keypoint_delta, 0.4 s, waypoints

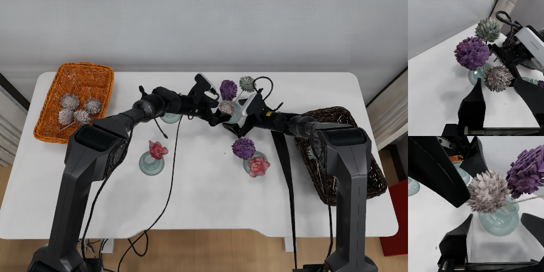R 112 866 493, -72 52 46, 53 0 85, 99. L 64 807 471, 80 57 21, 46 -34 -82, 71. Camera 907, 1 90 43, 100 -1 0

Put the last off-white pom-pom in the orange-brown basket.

R494506505500503499508504504 L514507503498504508500499500
